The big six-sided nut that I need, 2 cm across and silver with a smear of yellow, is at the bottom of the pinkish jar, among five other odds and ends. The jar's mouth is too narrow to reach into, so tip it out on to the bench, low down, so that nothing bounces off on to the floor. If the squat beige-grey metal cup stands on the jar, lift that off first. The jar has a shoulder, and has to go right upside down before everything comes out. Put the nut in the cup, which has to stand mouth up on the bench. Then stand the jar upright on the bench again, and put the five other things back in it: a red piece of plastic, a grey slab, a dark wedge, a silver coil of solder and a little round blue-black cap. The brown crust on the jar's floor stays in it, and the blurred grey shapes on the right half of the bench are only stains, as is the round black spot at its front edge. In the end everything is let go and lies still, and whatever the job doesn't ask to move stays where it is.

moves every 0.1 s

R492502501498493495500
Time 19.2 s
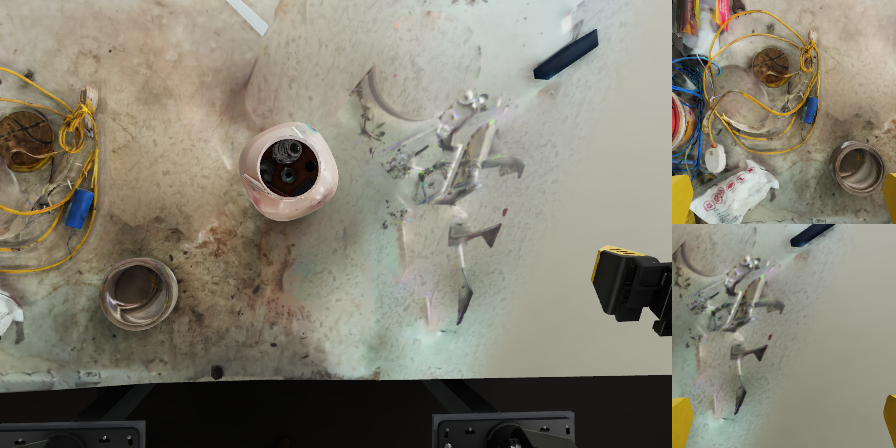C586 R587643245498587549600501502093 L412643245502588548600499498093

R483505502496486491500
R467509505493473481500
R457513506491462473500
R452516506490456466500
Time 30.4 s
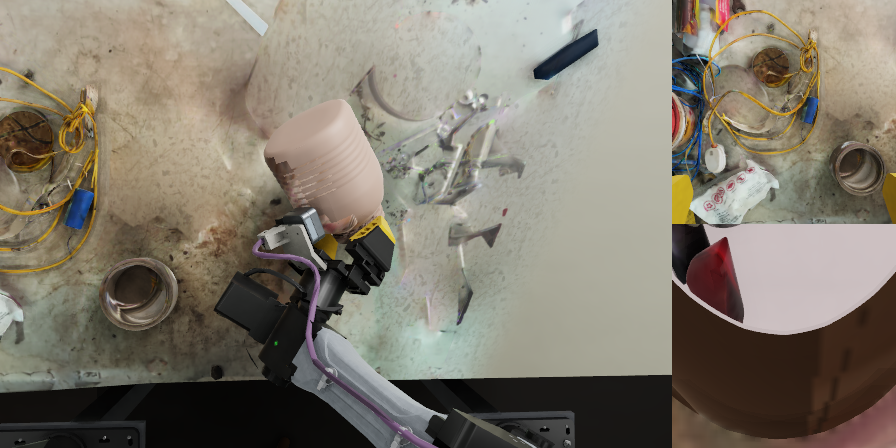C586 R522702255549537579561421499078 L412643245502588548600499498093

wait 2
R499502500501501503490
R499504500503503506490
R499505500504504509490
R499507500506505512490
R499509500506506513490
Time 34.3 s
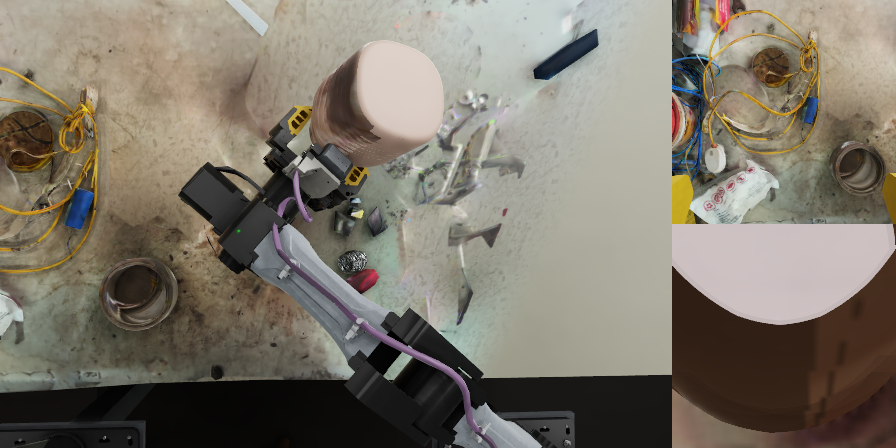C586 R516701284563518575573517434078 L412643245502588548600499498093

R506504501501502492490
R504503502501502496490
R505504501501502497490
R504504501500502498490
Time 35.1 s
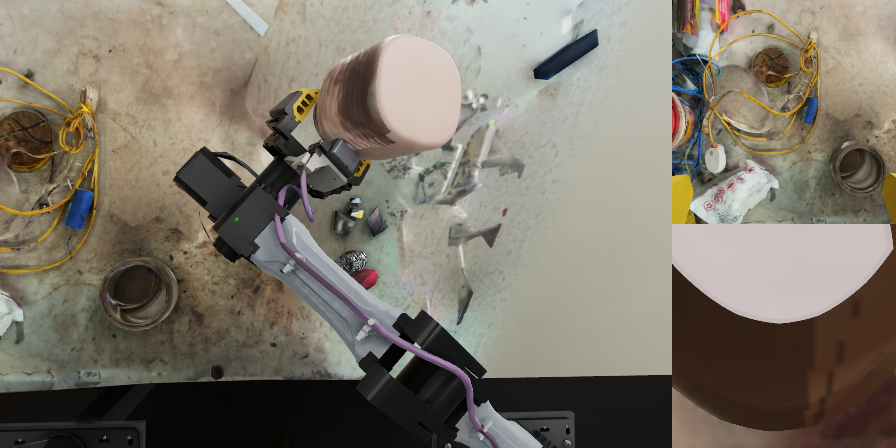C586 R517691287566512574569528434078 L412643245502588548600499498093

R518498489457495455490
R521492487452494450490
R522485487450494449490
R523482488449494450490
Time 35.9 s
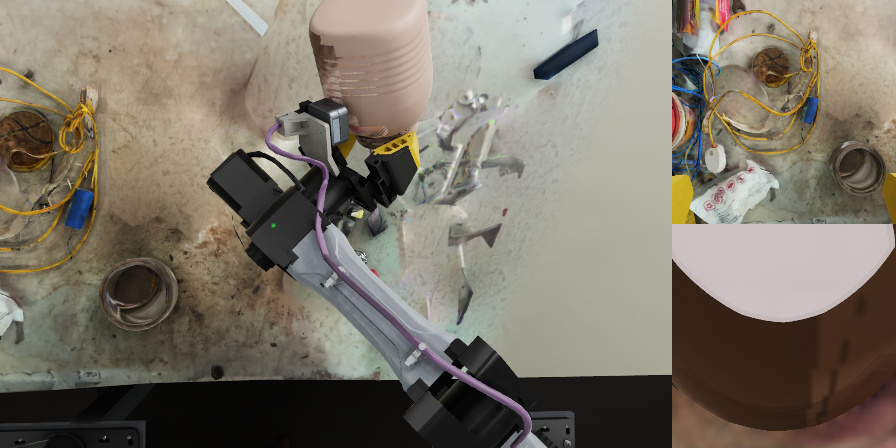C586 R530678282570513570553425461078 L412643245502588548600499498093

R531488486447495455490
R531489487447495457490
R530490487447495459490
R533493485446495460490
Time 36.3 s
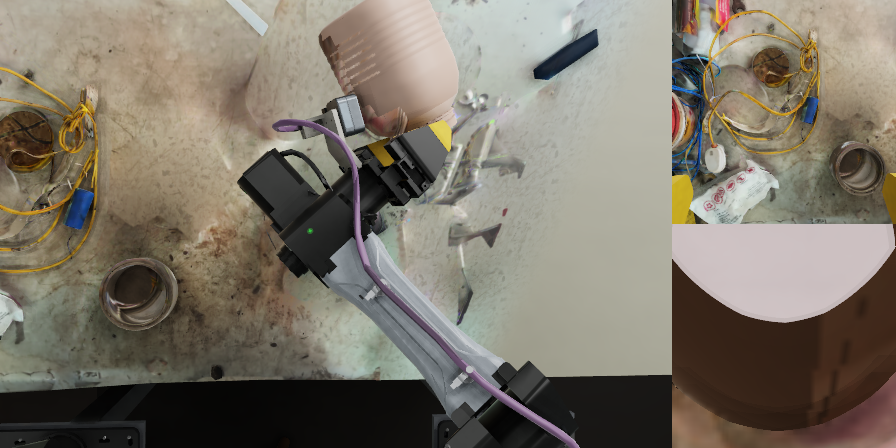C586 R539671280573513567521402495078 L412643245502588548600499498093

R533494485446496462490
R535498485445496463490
R536503485445497465490
R540509483443497466490
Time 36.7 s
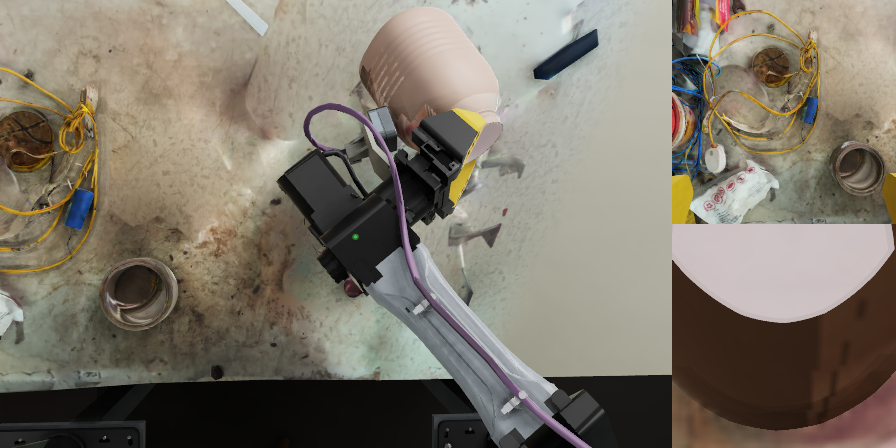C586 R552664275578513562480412543078 L412643245502588548600499498093

R541512484442498467490
R542516483441498469490
R542518484441498471490
R538520485444499476490
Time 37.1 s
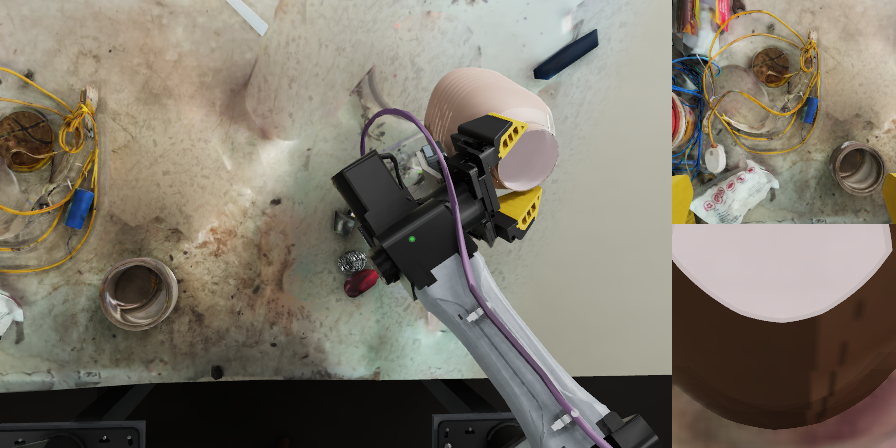C586 R567664270584514553459454578078 L412643245502588548600499498093

R533520487448499480490
R523520491457498486490
R516522491464498490490
R507521494473498495490
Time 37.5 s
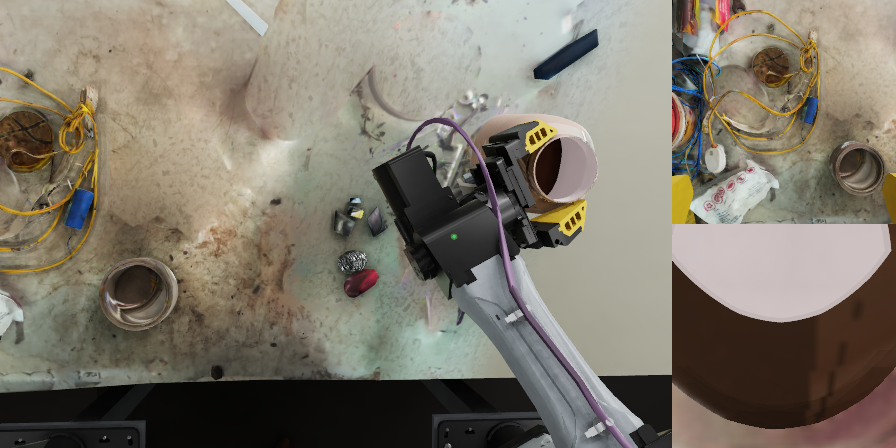C586 R577664268588516546456487589078 L412643245502588548600499498093

R501520497480498498490
R498520497485498501490
R498520497486498501490
R498520497487498502490
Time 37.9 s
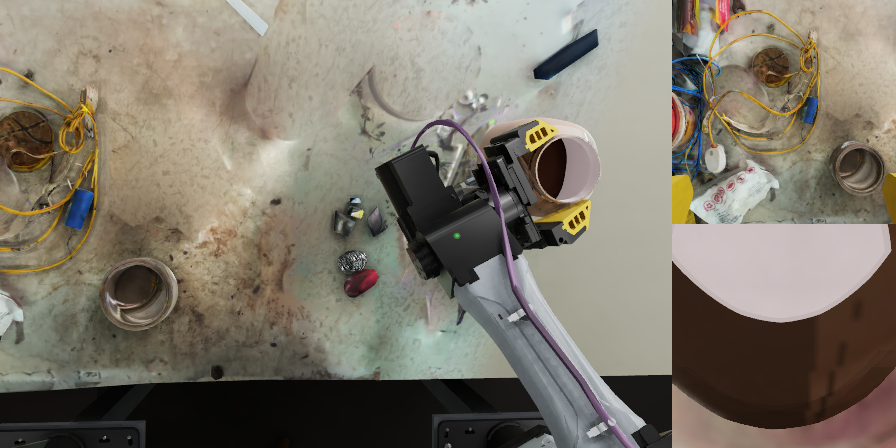C586 R577664268588516545455493589078 L412643245502588548600499498093

R498520497488498502490
R498518497490499502490
R498513498493499502490
R498508499495499501490
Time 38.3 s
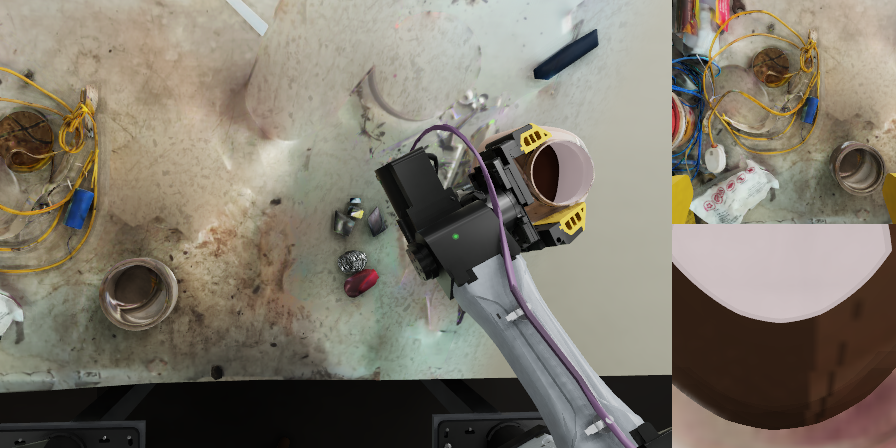C586 R577667267587521545454499589078 L412643245502588548600499498093

R499506499496499500490
R499504499
R499502500
hold
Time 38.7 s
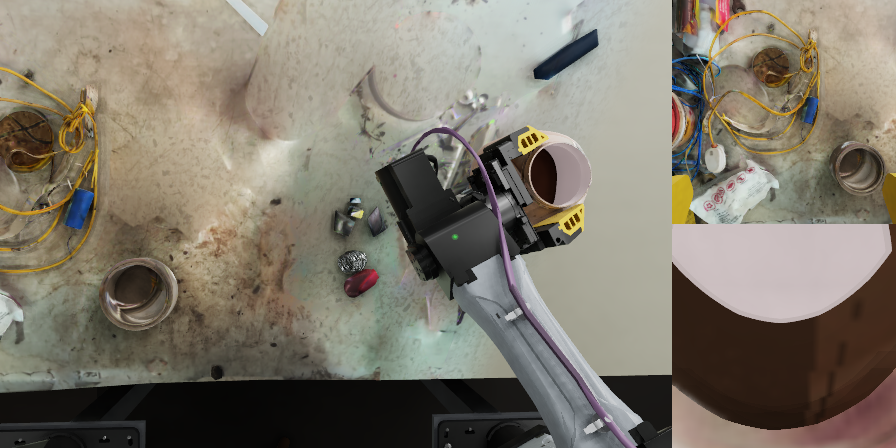C586 R577669267587523545454502589078 L412643245502588548600499498093

hold
R499502501
R499504501
R499509501
R499513500
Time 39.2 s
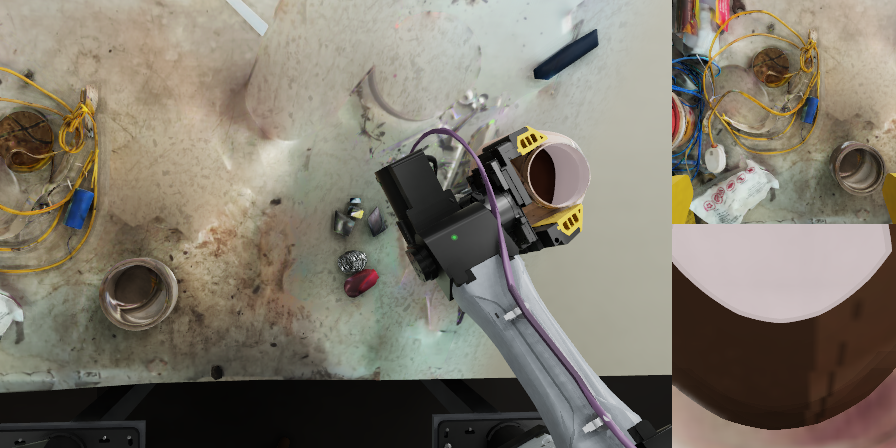C586 R577670267587523545454501589078 L412643245502588548600499498093

R499518501
R499522501
R498523502
R498524503
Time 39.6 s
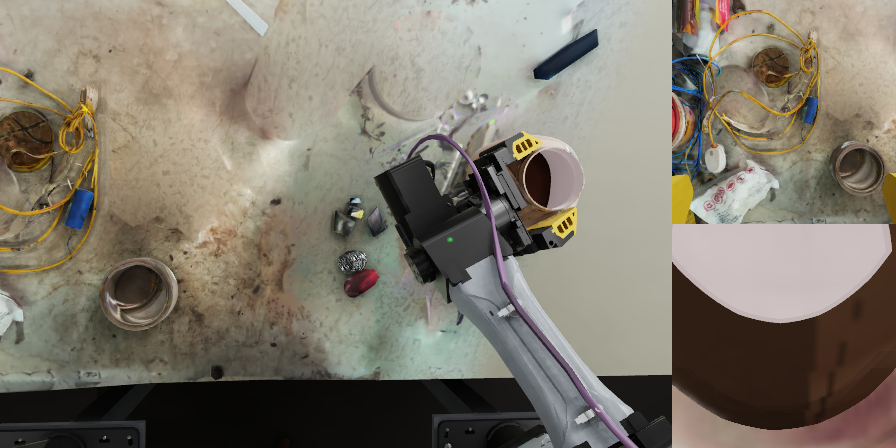C586 R577674266586523545454500589078 L412643245502588548600499498093

R498521504
R498517503
R498512503
R498509502
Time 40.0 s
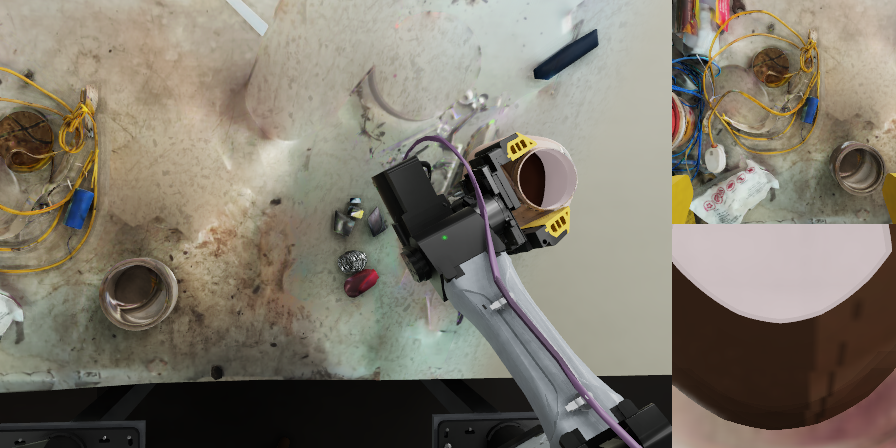C586 R577677267586523545454500589078 L412643245502588548600499498093

R499508502
R499508502
R499508501499500499515
R499508501499500499515
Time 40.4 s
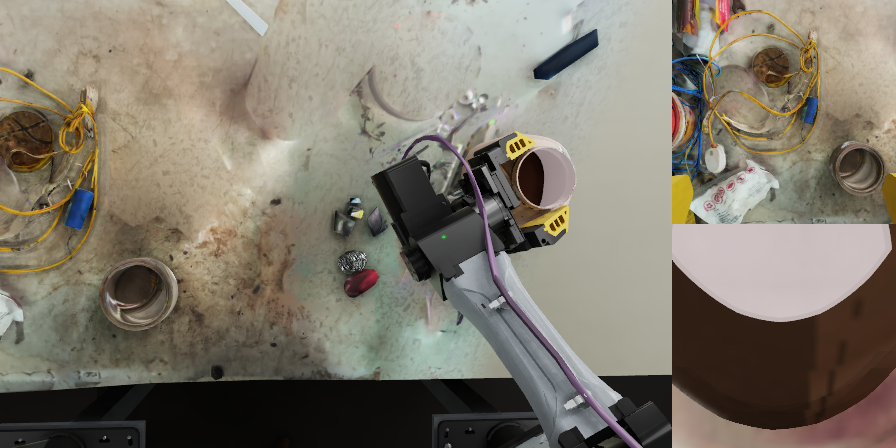C586 R577678267586522545454499589085 L412643245502588548600499498093

R499507501499500499514
R500507500
R500506500
R500504499
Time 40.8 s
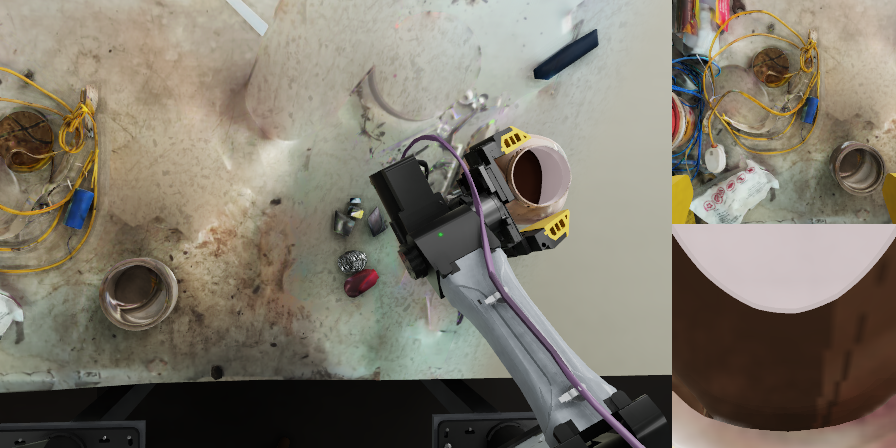C586 R577679267587522545454500589092 L412643245502588548600499498093

R492494494498497502500
R484486489497494504500
R471484483499493516496
R463482477502494528500
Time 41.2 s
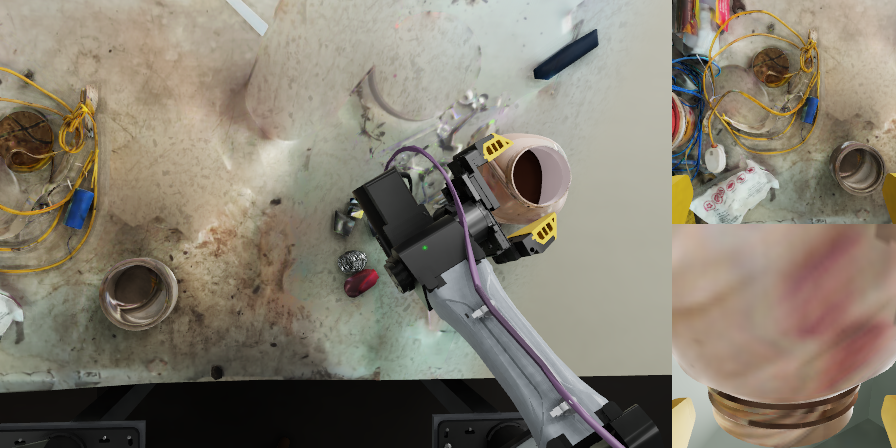C586 R570678265582525551448500585090 L412643245502588548600499498093

R464493479507503541489
R467506483511511550491
R471521485510521553487
R470528483509526555491
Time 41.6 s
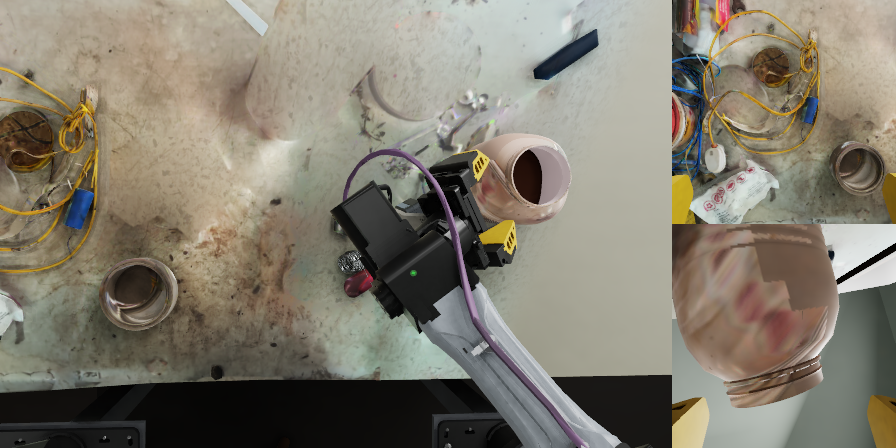C586 R560679262570551550460471587074 L412643245502588548600499498093

R466529484508531555487
R463533484506534553491
R462534484503538551488
R462533484501541549492
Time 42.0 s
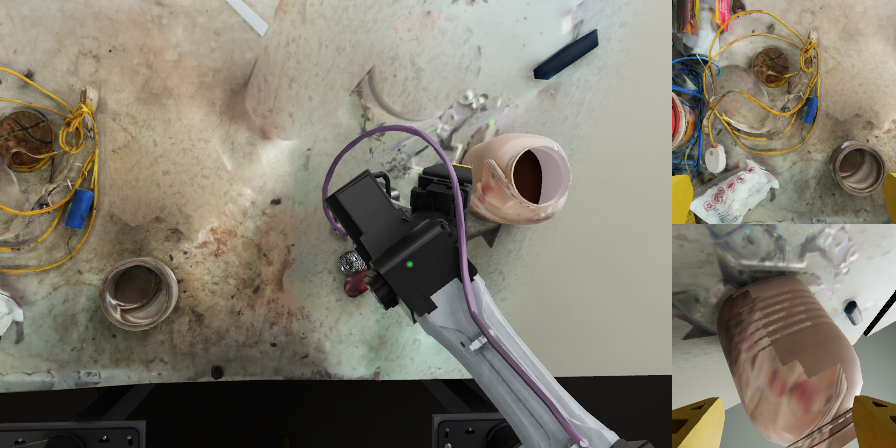C586 R551688259553576538503454589059 L412643245502588548600499498093

R462530485499545548488
R462529485497547546492
R462527486494550544488
R461526486492551542492
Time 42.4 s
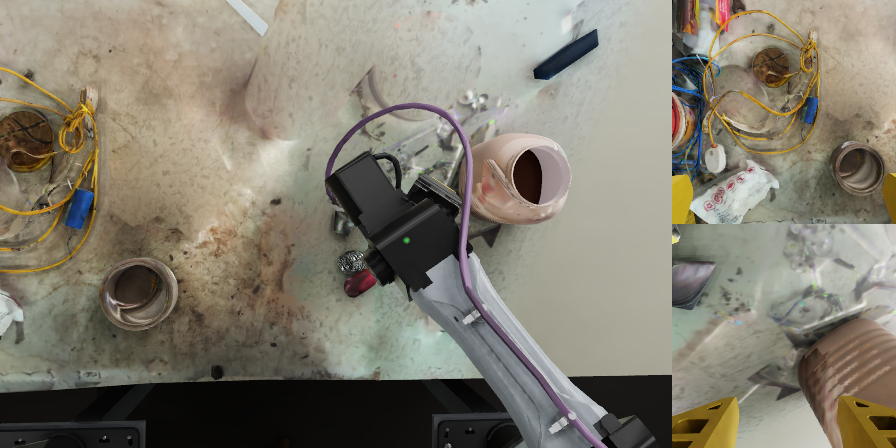C586 R542698256533593519554465577044 L412643245502588548600499498093

R460522488491548538490
R461518490491545535494
R465511495493536529494
R469506499494529524500
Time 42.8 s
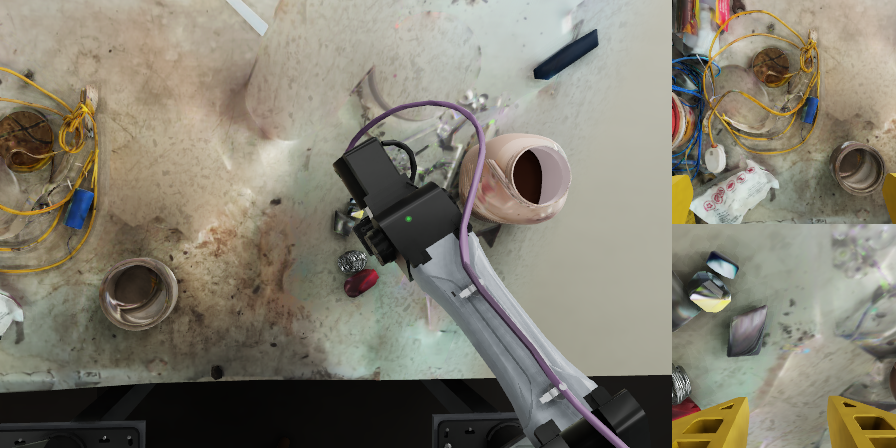C586 R535705252514599504585486551035 L412643245502588548600499498093

R476501500496520518500
R482498501497513514500
R486495503498508512500
R488495503499506510500
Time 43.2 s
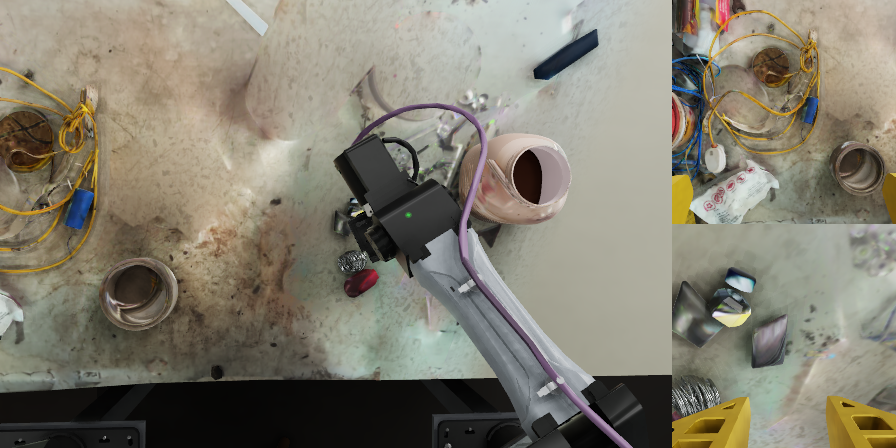C586 R533707252508600501590492543034 L412643245502588548600499498093

R489495503499505509500
R489495503499504509500
R491495503499503508500
R492495503499502506500
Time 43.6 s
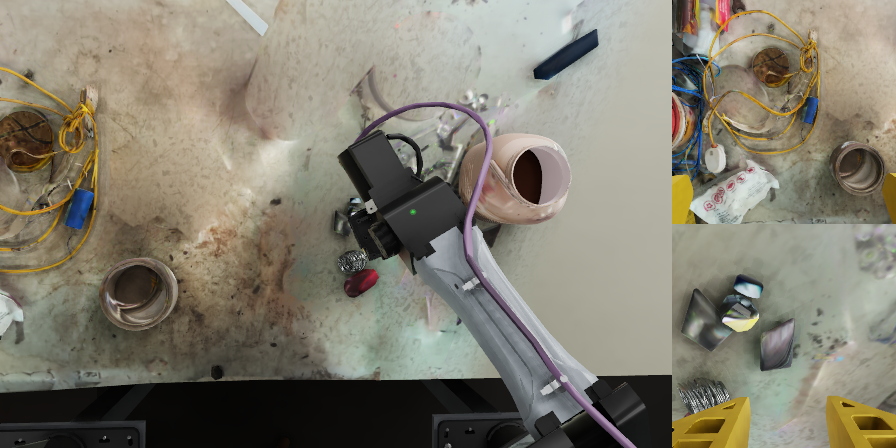C586 R531706252503600499592497539034 L412643245502588548600499498093

R494495502500501504500
R496497500
hold
hold
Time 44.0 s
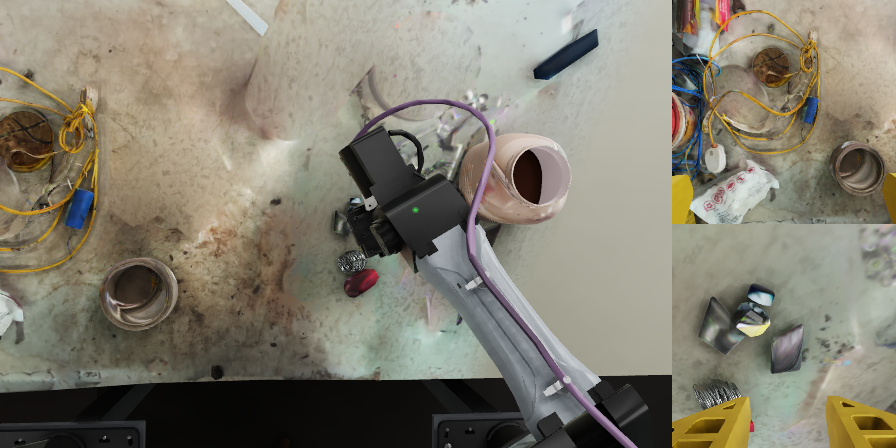C586 R530705252500600499592500539034 L412643245502588548600499498093

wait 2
R501502500
R500505501500501499500
R499511502
R499517503
R500524503
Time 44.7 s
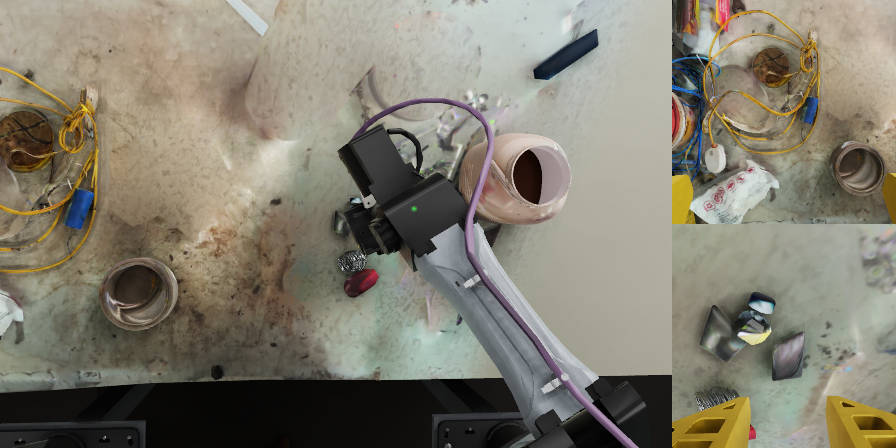C586 R529706254499600500593501538034 L412643245502588548600499498093

R502529500
R503531498
R503530497
R502525498
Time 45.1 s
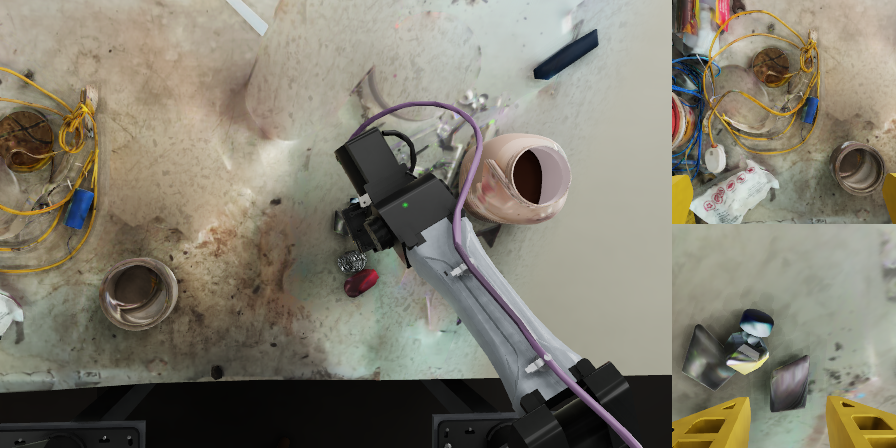C586 R529712254499600500593500538034 L412643245502588548600499498093

R503520498
R503515497
R504512496
R504511495
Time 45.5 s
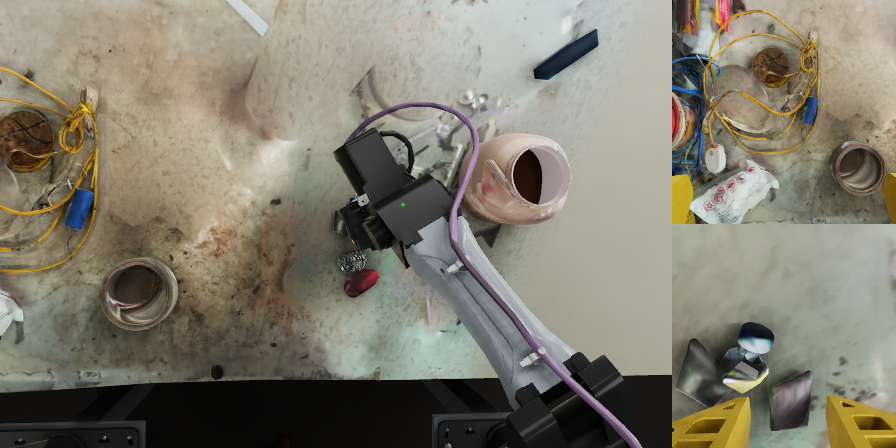C586 R529715255499600501593501538034 L412643245502588548600499498093

R505511495498501498500
R505511494498501498500
R505511494498501498500
R504509495498500498500
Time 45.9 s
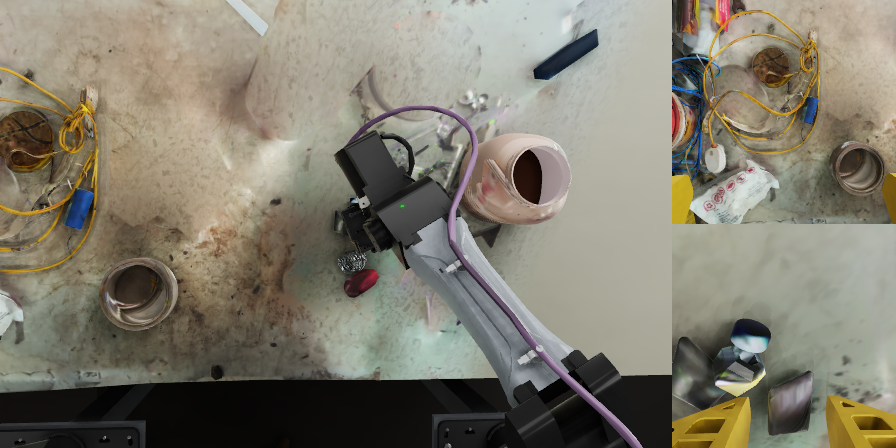C586 R529717254499600500593500537034 L412643245502588548600499498093

R502505498
R501502500
hold
hold
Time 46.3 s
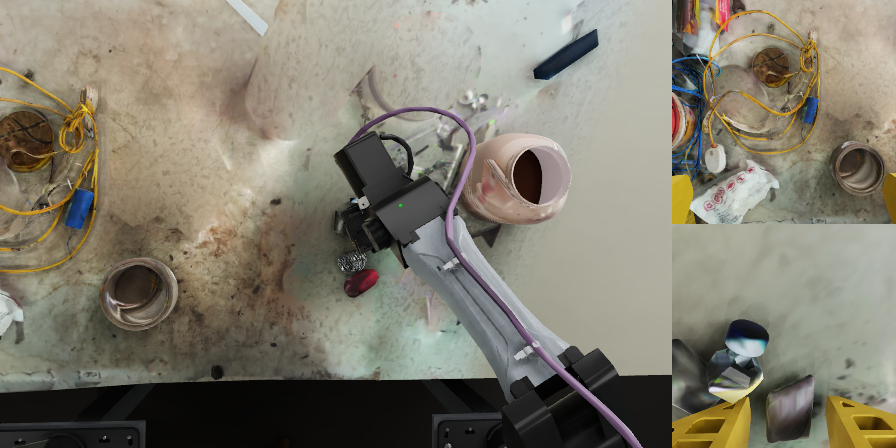C586 R529718253500600499593500537034 L412643245502588548600499498093

R501500499500500499466
R501500499500500499466
R501487500500500500480
R501474500500500500480
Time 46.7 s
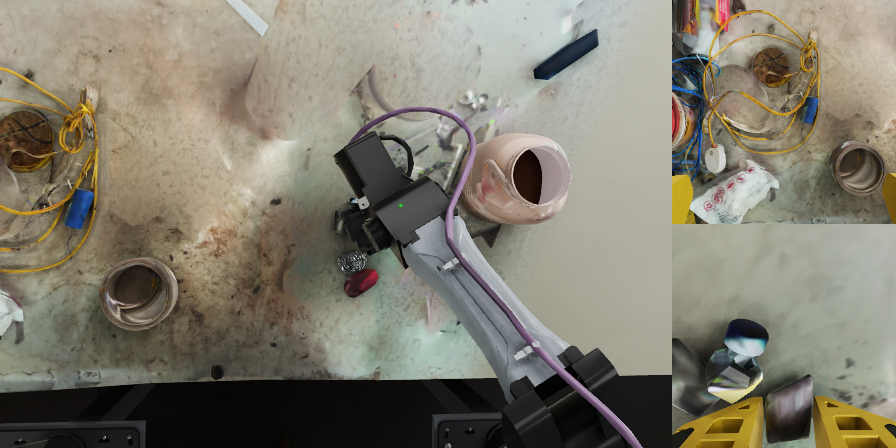C586 R530717253500600499593500537021 L412643245502588548600499498093

R502447500500501500480
R502421502502501501490
R505401503505502503490
R511392498506502503490
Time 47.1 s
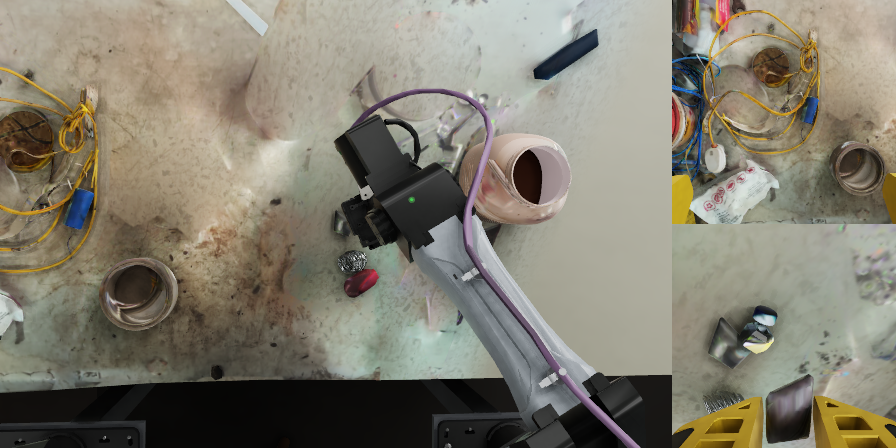C586 R528700256498600502593501536021 L412643245502588548600499498093

R524396496505506503490
R535404494504509502490
R550425495501513500490
R560442496500516500490
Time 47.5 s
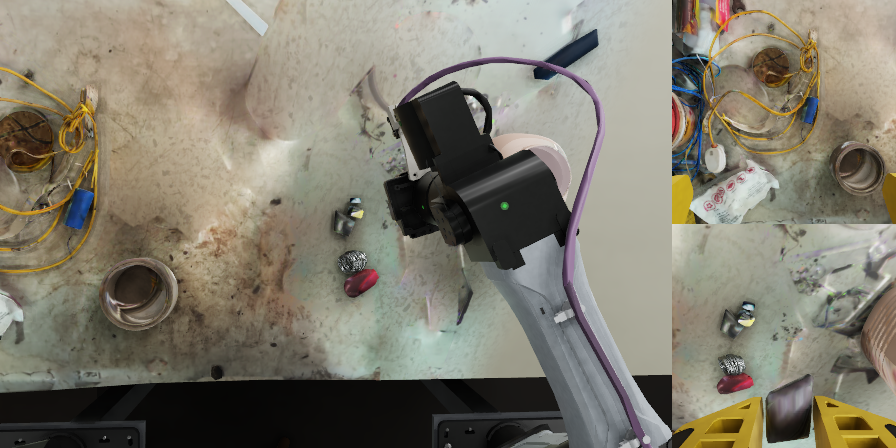C586 R538675261496600509597502526021 L412643245502588548600499498093

R558461496499516500490
R551472496500514500490
R550478499502515500490
R554479504504517501490
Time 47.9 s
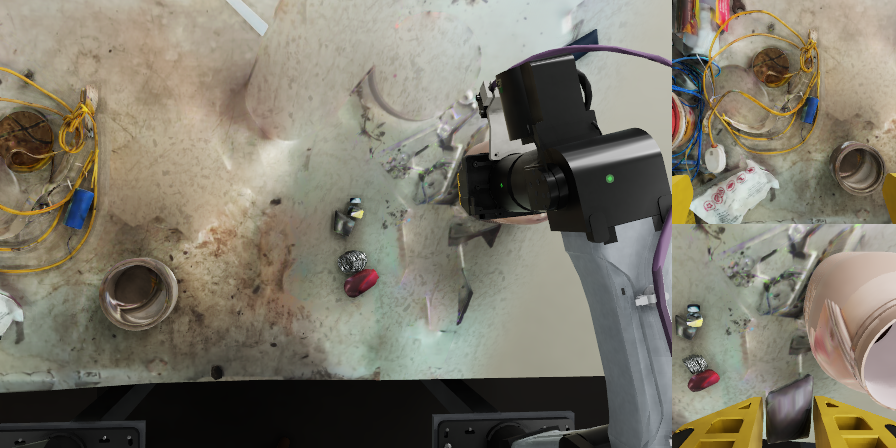C586 R556672263498600505600501507021 L412643245502588548600499498093

R556484507505517501490
R555488508505517500490
R537493506506511500490
R521497505506506500490
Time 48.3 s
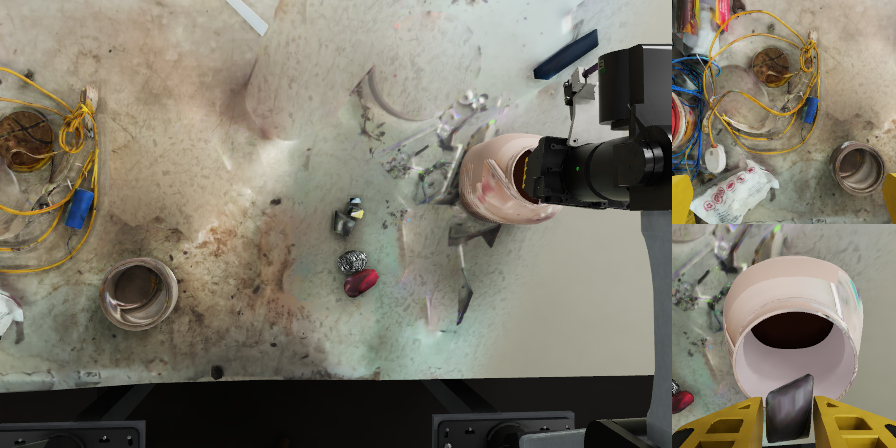C586 R574673265499600505599501488021 L412643245502588548600499498093

R507497503506502500490
R503491503506501500490
R501486503507500500490
R500485502506500500490
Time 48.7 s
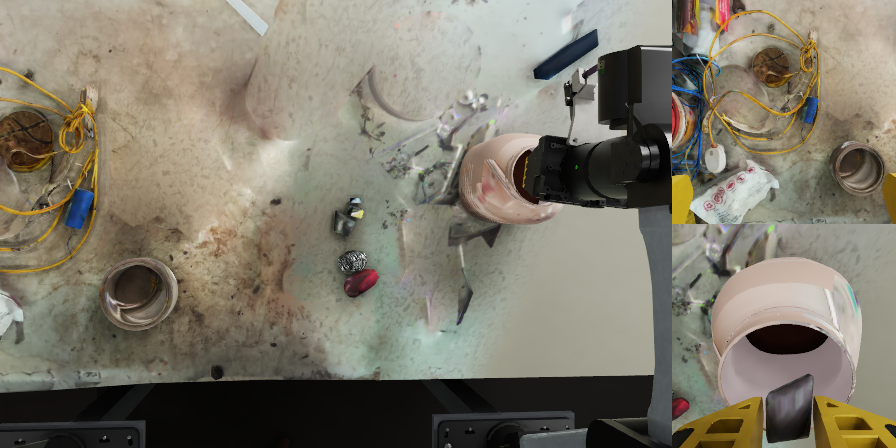C586 R575676266499600505599501487021 L412643245502588548600499498093

R500485501506500500490
R500485501506500500490
R500485501506500500490
R500488500504500500490
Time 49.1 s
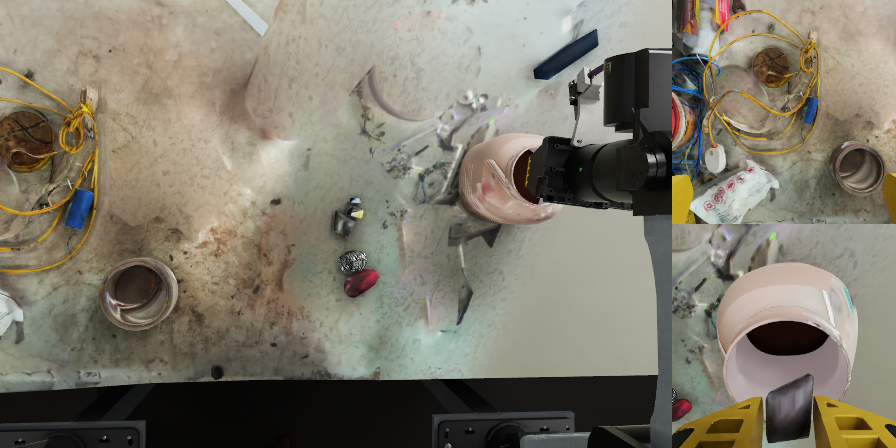C586 R575673266499600509599502487021 L412643245502588548600499498093

R500493500
R500498501
hold
hold
R500503502
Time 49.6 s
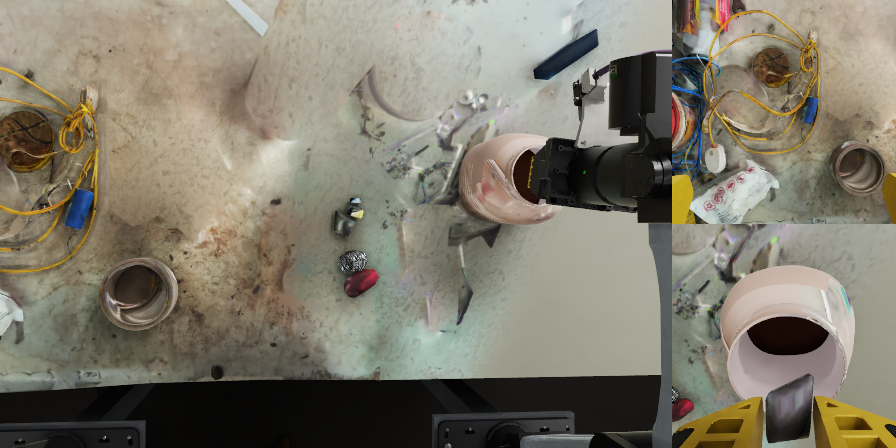C586 R575672266499599510599502487021 L412643245502588548600499498093

R500508503
R500516503
R500524503
R500526501
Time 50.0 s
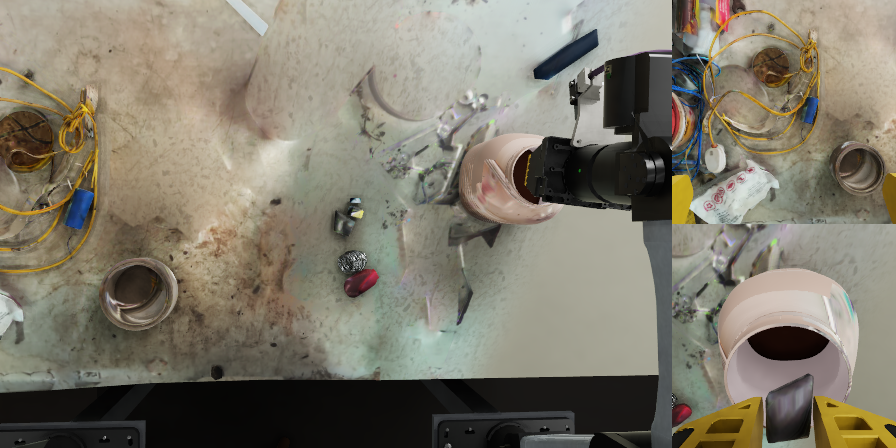C586 R575675266499600510599502487021 L412643245502588548600499498093

R500522501
R500513502501500500514
R500509501501500500514
R500505499501500500513
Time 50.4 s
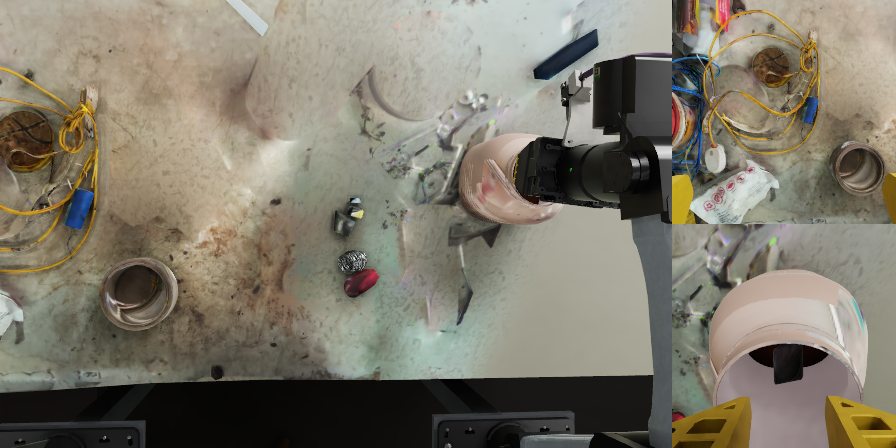C586 R575679267499599510599502487033 L412643245502588548600499498093

R500504498
R500504497
R500503497
R500503497
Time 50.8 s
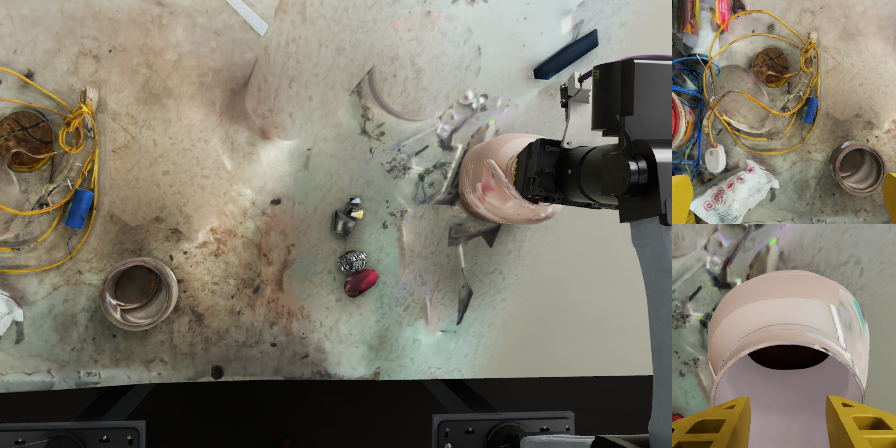C586 R575679267499599511599502487034 L412643245502588548600499498093

R500502498
R500487499
R500472500
R482457498501503501500
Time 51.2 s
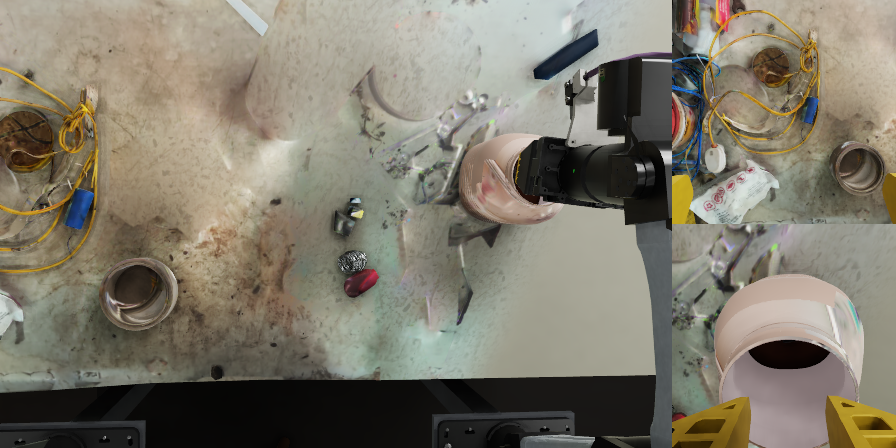C586 R575677267499599512599502487034 L412643245502588548600499498093

R463452492500506502500
R439475483496509504500
R422496477493511505500
R426526477490514505500
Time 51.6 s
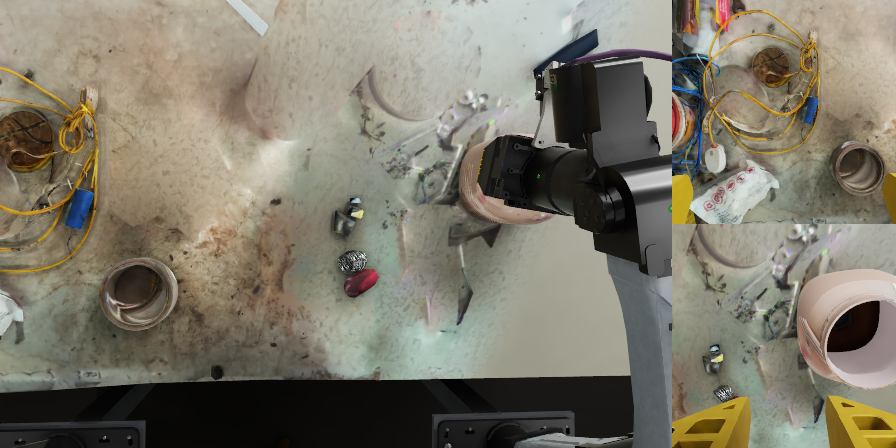C586 R555664266495598518598508482034 L412643245502588548600499498093

R435542481490516503500
R449558486489516501500
R453560496492515501500
R456565501493514500500
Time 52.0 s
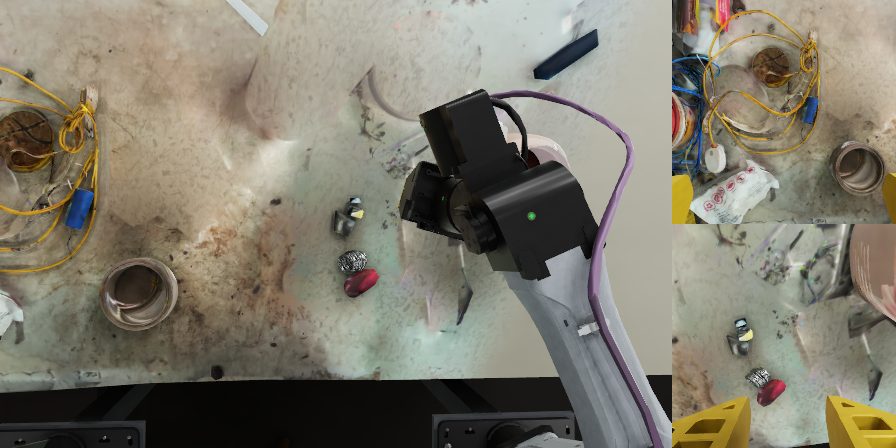C586 R539678258496600508595506470034 L412643245502588548600499498093

R457572503493512498500
R460572501492511497500
R462568500493510497500
R471553501495508498500
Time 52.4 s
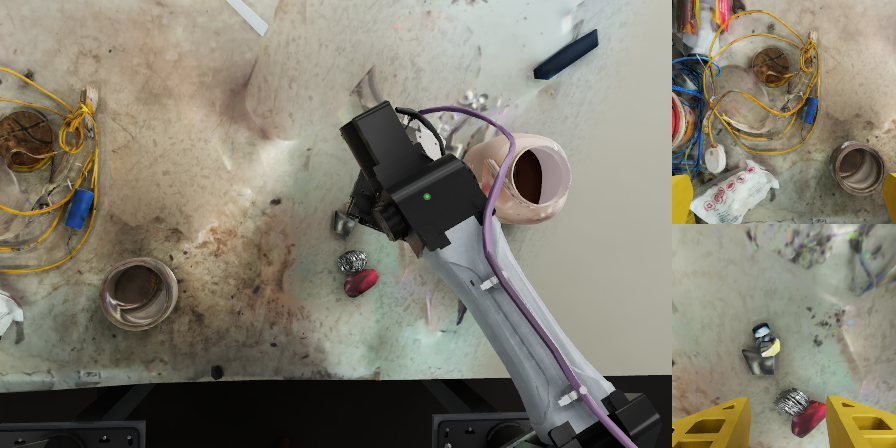C586 R527696258498600503592503462034 L412643245502588548600499498093

R479542500495507498500
R488528499496505498500
R493521498496503498500
R496517496496501498500
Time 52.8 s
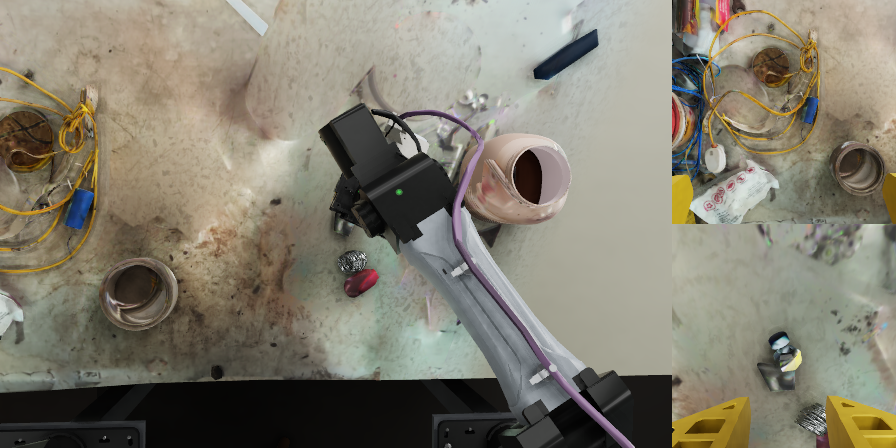C586 R523701259498600503590503457034 L412643245502588548600499498093

R497517495495500497500
R497517494495499497500
R498517493495499497500
R498514494495499497500
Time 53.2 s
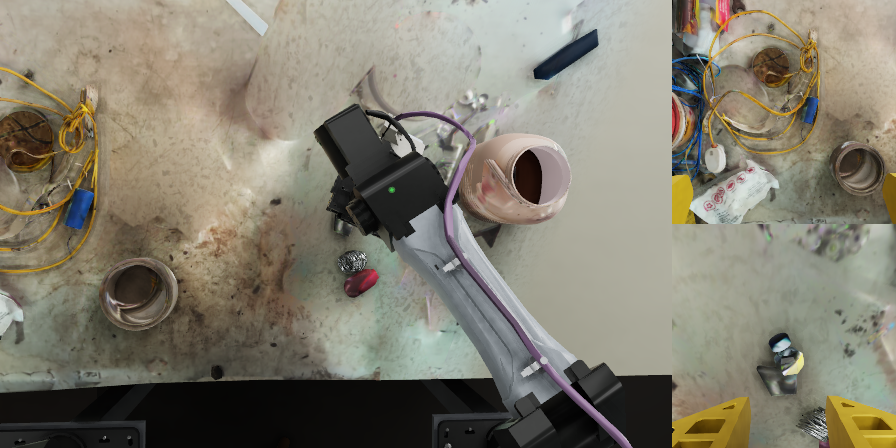C586 R523704258499600501590501457034 L412643245502588548600499498093

R500508496497499498500
R501503498
hold
R501498499
R501499499
R501499499
R501499499
R501499499
R501499499
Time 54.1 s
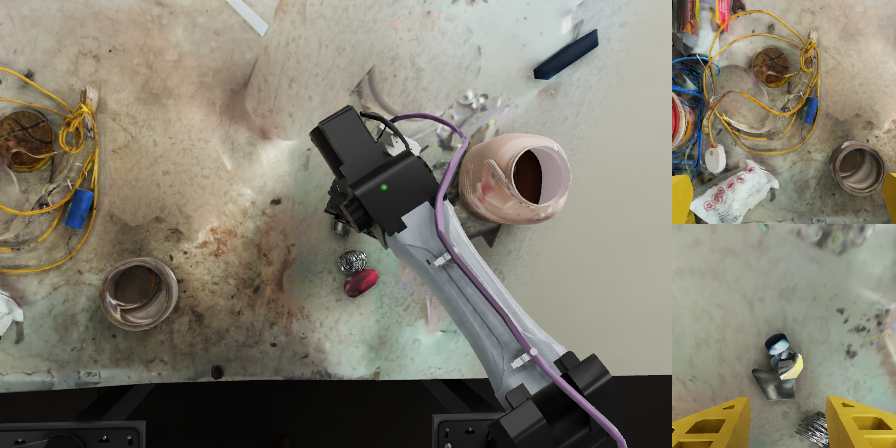C586 R523706258500600499590499457034 L412643245502588548600499498093

hold
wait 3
R495501495500495500500
R491503490500490500500
R487509485500486500506
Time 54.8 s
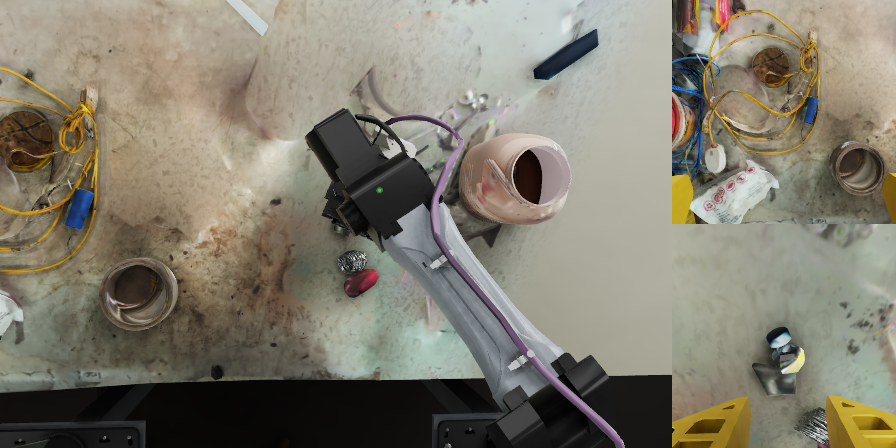C586 R521706256501600498592499461035 L412643245502588548600499498093

R486516482500483500506
R491520489501487501500
R493521499503492502500
R495520506504496503500
